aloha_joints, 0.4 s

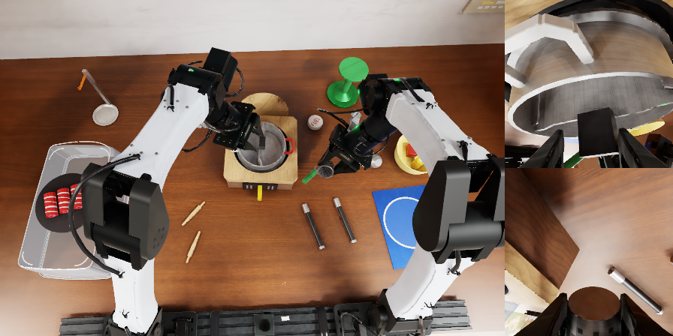R joints 1 116 89 -74 -29 28, 338 -163 96, -17 48 -86, -53 -78 -33, 35. L joints -20 124 108 -66 31 -83, 392 6 135, -7 -54 -84, 86 -45 22, 35. Camera 67 26 796, 36 -1 -93, -4 -100 0
[-0.354, 2.156, 1.887, -1.144, 0.546, -1.447, 0.37, 0.016, 2.029, 1.559, -1.299, -0.500, 0.496, 0.37]

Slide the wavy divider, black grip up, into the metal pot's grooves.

[-0.369, 2.047, 1.828, -1.109, 0.564, -1.068, 0.35, -0.050, 1.942, 1.366, -1.232, -0.766, 0.680, 0.00]
